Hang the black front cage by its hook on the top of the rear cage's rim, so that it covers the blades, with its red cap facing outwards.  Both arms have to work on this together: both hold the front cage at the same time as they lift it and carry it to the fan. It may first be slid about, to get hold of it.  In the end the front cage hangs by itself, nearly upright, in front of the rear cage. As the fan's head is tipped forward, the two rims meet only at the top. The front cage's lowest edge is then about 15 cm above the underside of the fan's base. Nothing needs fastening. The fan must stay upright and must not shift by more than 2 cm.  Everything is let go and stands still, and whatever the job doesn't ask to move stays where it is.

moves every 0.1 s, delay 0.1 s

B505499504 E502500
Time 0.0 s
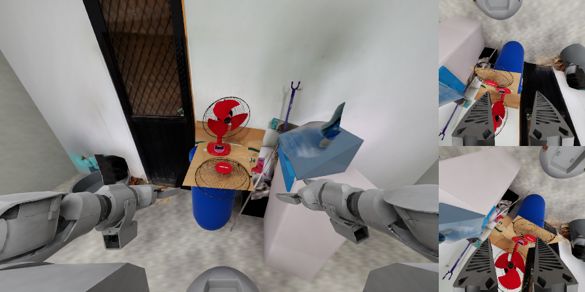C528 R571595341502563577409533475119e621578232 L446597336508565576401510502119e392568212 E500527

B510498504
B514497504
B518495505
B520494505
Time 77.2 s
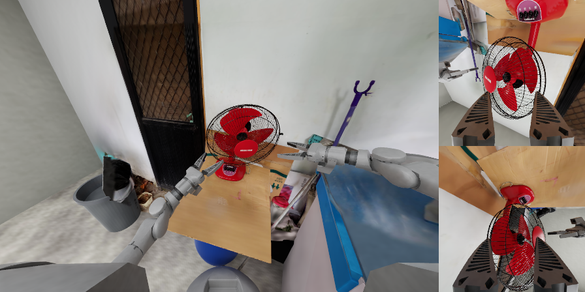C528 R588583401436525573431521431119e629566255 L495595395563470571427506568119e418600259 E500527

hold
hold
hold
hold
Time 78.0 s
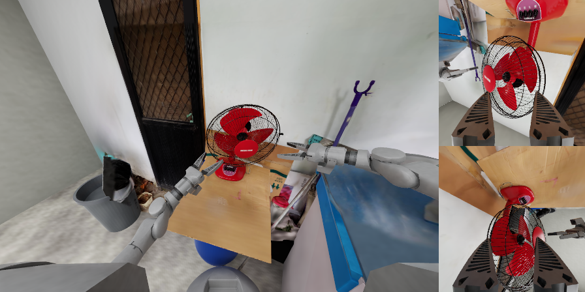C528 R588583401436525572431521431119e629566256 L495595395563469571427506568119e418600259 E500527

hold
hold
hold
hold
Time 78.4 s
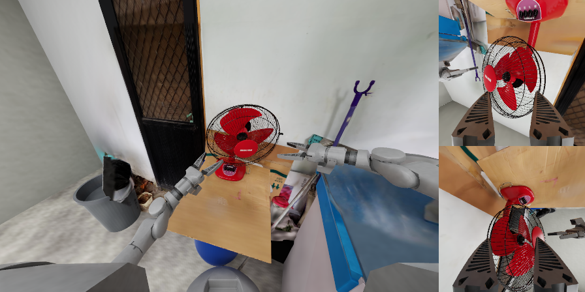C528 R588583401436525572431521431119e629566256 L495595395563469571427506568119e418600259 E500527

hold
hold
hold
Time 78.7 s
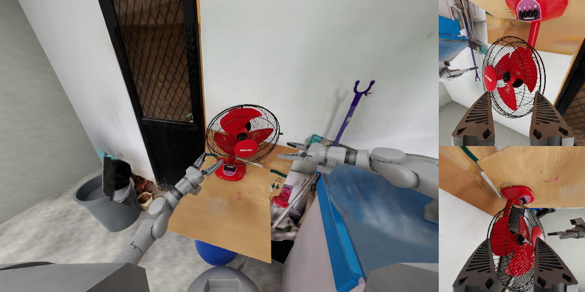C528 R588583401436525572431521431119e629566256 L495595395563469571427506568119e418600259 E500527

hold
hold
hold
hold
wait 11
done
